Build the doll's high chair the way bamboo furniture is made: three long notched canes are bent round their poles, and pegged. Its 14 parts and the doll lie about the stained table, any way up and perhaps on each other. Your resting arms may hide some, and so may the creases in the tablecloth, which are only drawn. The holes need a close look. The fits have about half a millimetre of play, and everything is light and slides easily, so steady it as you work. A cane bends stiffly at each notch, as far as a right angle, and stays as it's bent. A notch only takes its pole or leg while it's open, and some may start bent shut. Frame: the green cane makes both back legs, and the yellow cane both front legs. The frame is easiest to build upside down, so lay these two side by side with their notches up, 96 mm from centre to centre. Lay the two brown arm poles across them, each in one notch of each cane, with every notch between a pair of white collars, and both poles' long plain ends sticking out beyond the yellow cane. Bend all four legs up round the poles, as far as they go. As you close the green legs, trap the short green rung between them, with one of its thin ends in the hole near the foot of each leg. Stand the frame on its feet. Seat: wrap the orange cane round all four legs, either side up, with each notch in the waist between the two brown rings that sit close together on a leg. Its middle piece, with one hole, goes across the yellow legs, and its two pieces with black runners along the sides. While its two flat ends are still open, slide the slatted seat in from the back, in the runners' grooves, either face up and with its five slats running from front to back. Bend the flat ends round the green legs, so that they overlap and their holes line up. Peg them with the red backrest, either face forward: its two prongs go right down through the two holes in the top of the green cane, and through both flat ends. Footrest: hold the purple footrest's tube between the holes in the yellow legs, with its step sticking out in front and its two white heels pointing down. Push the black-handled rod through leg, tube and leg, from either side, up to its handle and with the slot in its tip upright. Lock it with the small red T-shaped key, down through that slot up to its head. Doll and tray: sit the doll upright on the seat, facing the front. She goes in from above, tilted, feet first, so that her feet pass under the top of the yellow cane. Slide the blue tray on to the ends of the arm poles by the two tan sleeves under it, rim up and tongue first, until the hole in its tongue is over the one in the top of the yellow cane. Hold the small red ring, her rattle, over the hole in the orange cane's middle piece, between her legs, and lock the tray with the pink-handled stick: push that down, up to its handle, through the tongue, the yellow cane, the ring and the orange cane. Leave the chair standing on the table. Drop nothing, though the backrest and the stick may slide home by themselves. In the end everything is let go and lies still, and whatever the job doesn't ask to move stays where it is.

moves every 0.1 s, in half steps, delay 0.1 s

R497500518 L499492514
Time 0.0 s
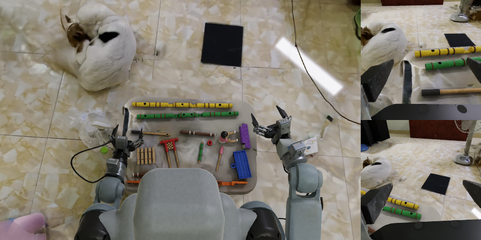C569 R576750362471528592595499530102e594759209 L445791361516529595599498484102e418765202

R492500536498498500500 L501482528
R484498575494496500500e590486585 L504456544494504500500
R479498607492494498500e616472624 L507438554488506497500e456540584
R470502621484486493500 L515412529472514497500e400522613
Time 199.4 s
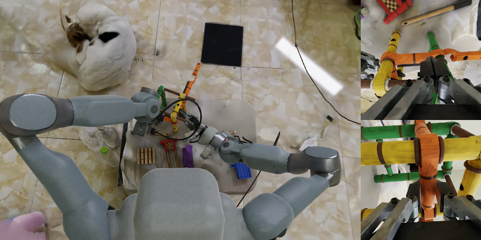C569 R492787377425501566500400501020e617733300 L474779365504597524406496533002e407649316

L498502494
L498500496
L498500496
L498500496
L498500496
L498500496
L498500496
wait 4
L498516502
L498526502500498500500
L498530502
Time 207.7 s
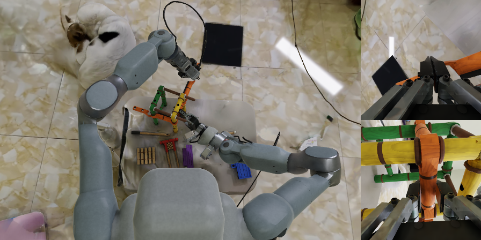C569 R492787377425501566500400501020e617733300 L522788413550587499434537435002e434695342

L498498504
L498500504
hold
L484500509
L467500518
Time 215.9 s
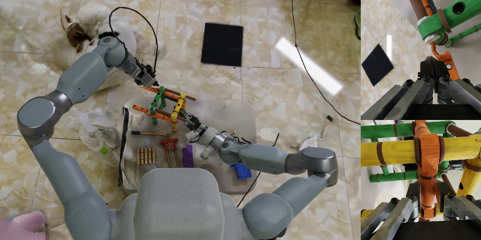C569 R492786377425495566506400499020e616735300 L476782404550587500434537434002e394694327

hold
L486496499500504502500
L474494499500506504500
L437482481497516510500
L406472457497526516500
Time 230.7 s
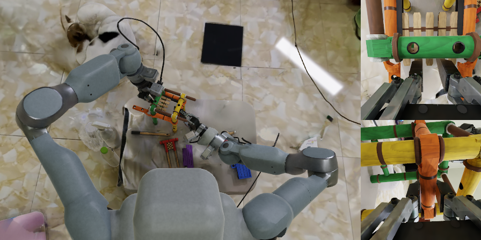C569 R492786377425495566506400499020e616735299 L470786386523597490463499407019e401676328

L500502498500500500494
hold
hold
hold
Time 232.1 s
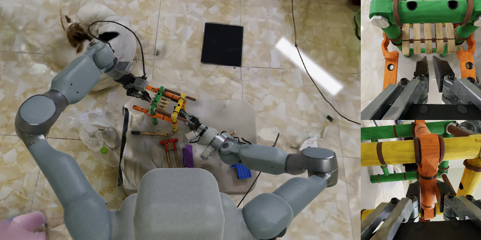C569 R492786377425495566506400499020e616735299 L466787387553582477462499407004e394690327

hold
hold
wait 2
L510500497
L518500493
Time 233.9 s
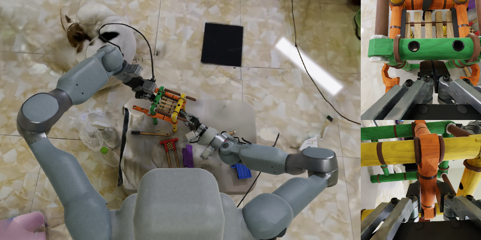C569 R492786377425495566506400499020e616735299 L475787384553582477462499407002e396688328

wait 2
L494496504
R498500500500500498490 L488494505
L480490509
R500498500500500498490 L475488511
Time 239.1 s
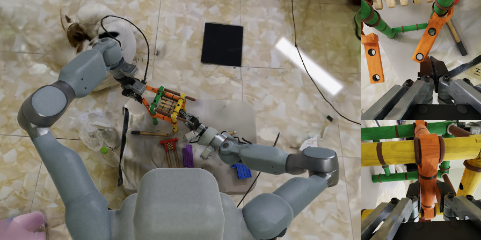C569 R492786377425497566504400500020e616735299 L458789387529593475450493414002e404679331

L539502518
L541502512e535498516
L538500506e531494512
L520500503
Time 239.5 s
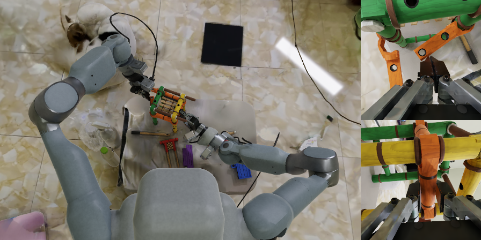C569 R492786377425497566504400500020e616735299 L466790389529592475449493414002e410679333

L516500503
L518500501
L520500499
L518498499
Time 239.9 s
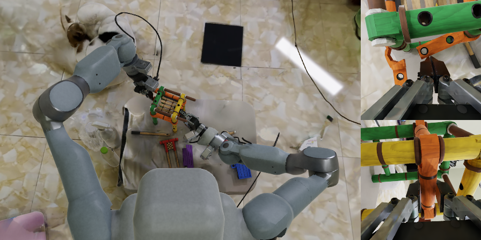C569 R492786377425497566504400500020e616735299 L469790389528593476450493414002e412679334

L518498497
L518500497
L520500495
L516500497e512490503
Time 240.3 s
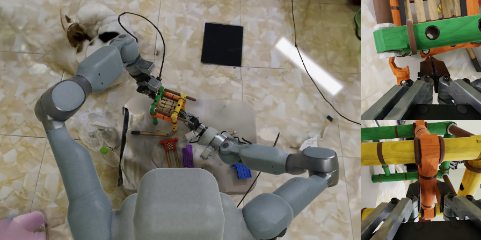C569 R492786377425497566504400500020e616735299 L472790389529593476450493414002e414678335

L508498496e510492501
hold
hold
hold
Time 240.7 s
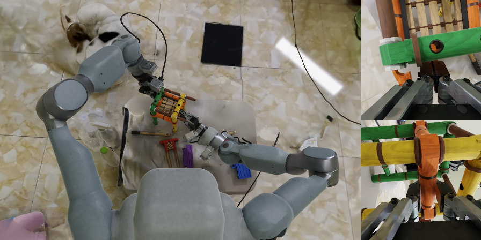C569 R492786377425497566504400500020e616735299 L473789388529593475450493414002e415677335

hold
L490490505
L481480511
L481468515
L487460515
L493468512
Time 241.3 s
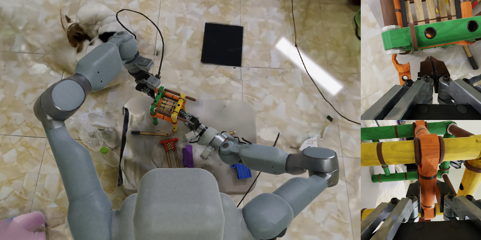C569 R492786377425497566504400500020e616735299 L470784390528593475450492414002e414676334

L497478510
L498490504
L500494502
hold
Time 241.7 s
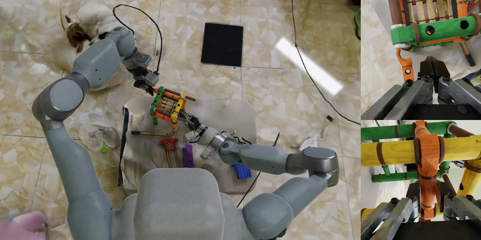C569 R492786377425497566504400500020e616735299 L469782391529593475450493414002e414675334

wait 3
L495500514504500498500
L489502527510498497500
L476504549518496495500
L467504558520496493500
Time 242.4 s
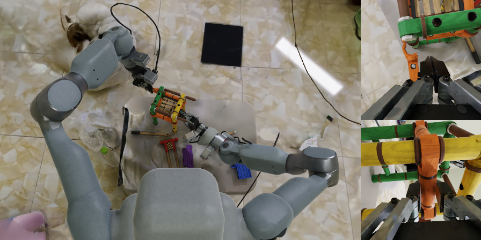C569 R492786377425497566504400500020e616735299 L467782397532593483451501413002e411675333

L465504556520494493500
L478506533512496497500
L485512523508498498500
L490516530510498497500
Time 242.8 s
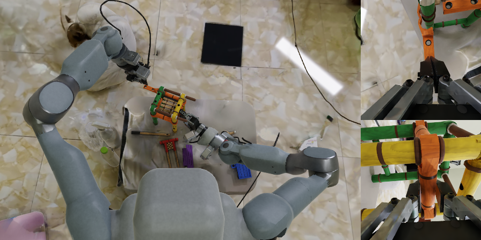C569 R492786377425497566504400500020e616735299 L463782406535593494453512413002e408676331

L487518529510498497500
L487516521506498498500
L496516510
L500518504
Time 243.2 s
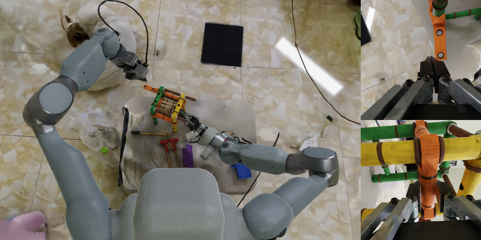C569 R492786377425497566504400500020e616735299 L461784410537593499455517413002e407678332

L504520500
L504520500
L504518500
L502518500
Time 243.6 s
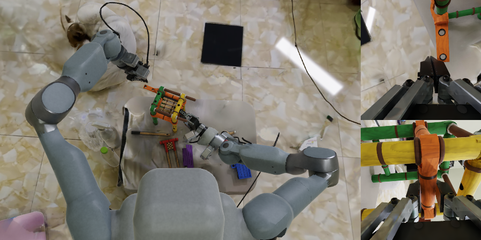C569 R492786377425497566504400500020e616735299 L462787410538593499455517413002e408679332

L500514500
L498510500
L498506500
L498506500
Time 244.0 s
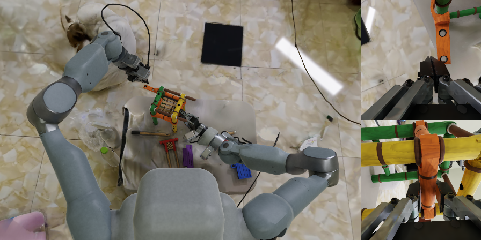C569 R492786377425497566504400500020e616735299 L463789410537593499455517413002e408680333

L498504500
L498504500
L498504500
L498504500
L498504500
L498504500
L498504500
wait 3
L493500484
L486500467
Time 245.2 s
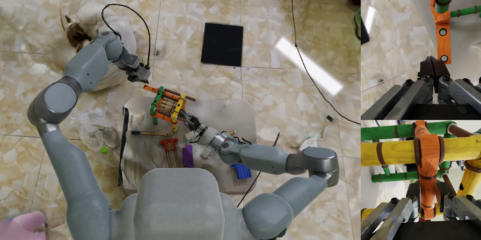C569 R492786377425497566504400500020e616735299 L462790409537593499455517413002e407679332

L486498459
L492498458
L498498454
L500496452
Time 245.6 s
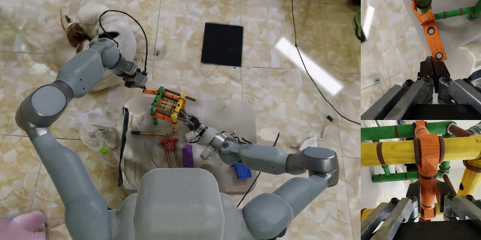C569 R492786377425497566504400500020e616735299 L459790401537593499455517412002e401676328

L506496454e465490476
L510498454e467494476
L522496455
L526494457
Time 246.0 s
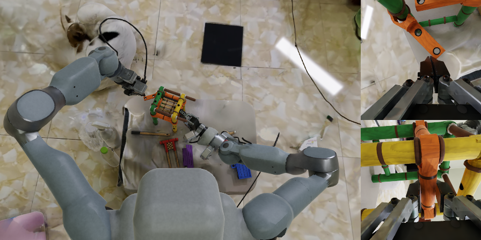C569 R492786377425497566504400500020e616735299 L460790393536593499455517412002e396674324

L528494461
L524496465
L517496477
L515496483
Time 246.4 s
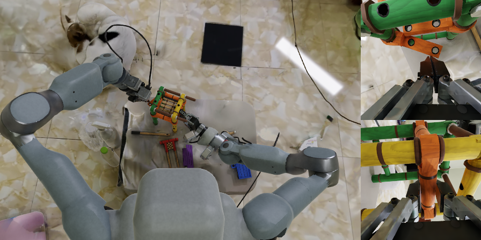C569 R492786377425497566504400500020e616735299 L465789386537593499455517413002e394672322

L517496487
L517496487
L517496489
L514496493
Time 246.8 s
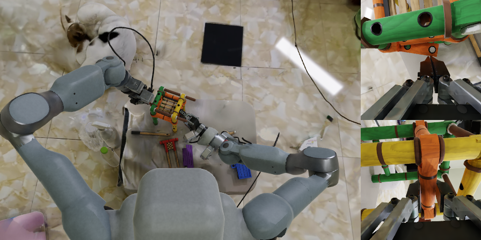C569 R492786377425497566504400500020e616735299 L467790384536593499455517412002e394671322

L514496493
L516494493
L520494491
L516494495e494504498
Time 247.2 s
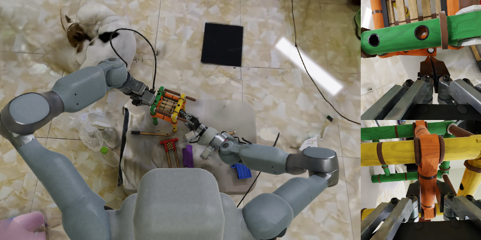C569 R492786377425497566504400500020e616735299 L469790383536593499455517412002e395671322

L510494497e492506498
L506496498
L504498498
L504498498
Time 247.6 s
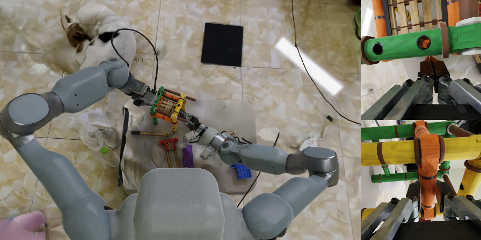C569 R492786377425497566504400500020e616735299 L470789383537593499455517413002e394672322

L504498498
L504498498
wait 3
L492488502
L482478505
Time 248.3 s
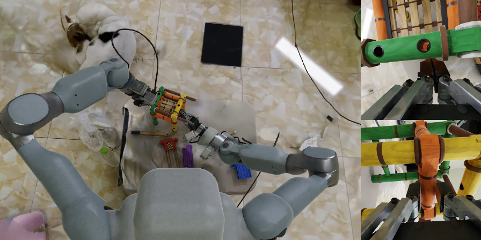C569 R492786377425497566504400500020e616735299 L470789382537593498454517413002e393671321

L480466507
L480460507
L486468503
L492478502
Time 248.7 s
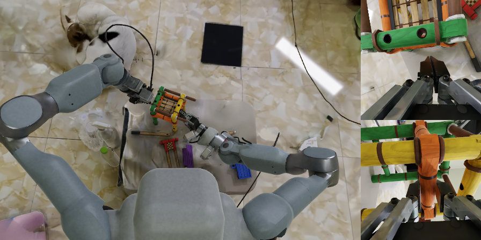C569 R492786377425497566504400500020e616735299 L466782383537593499455517413002e392670319

L496490500
L498496502
hold
Le492506498
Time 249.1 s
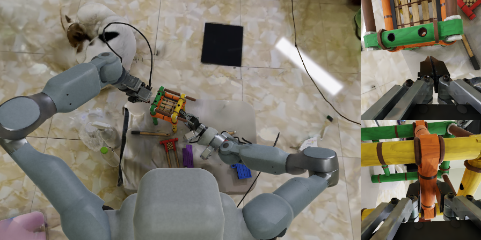C569 R492786377425497566504400500020e616735299 L466781383537593499454517413002e391669318

R502500500500500498514
R502500500500500498510
R500498500500500500507
hold
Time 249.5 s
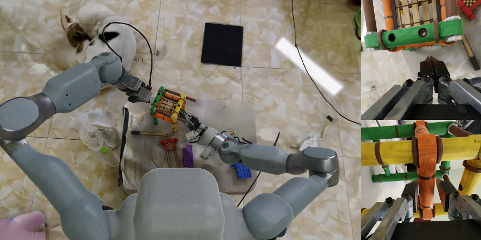C569 R492786377425497566504400500029e616734299 L466781383537593499454517413002e390670318

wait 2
R508500492
R517502487
R536504470
R546508456
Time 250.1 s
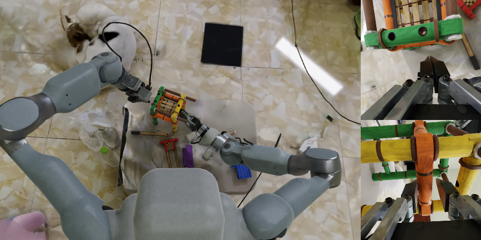C569 R496786374425497566504400500029e619732296 L466781383537593499454517413002e390670318

R553512449498496492500
R551510448497494484500
R540510452496488460500
R524512453495482440500
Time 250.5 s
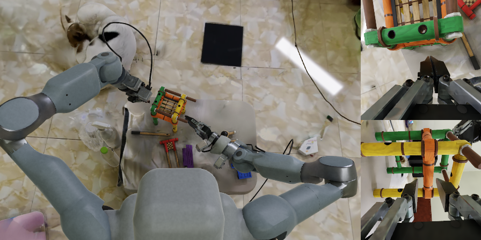C569 R506791364422512562487401503029e626724288 L466781383537593499454517413002e390670318

R504502458495480438507e532434456
R484506457495480438507e515460477
R468510460495480438512
R458512462495480440509
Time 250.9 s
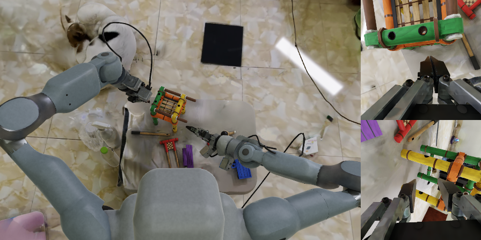C569 R507797355431553549440420504038e629714287 L466781383537593499454517413002e390670318

R446514461495478440513
R440520461495476438509
R438522463495476438512
R440524465495476438508e360522655
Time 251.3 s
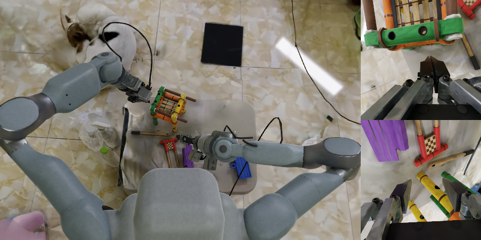C569 R498803346458583536410457496052e614714309 L466781383537593499454517413002e390670318

R447524469495478438506e337520638
R451526470495480440500
R467518482498486456500
R480512495499492472500
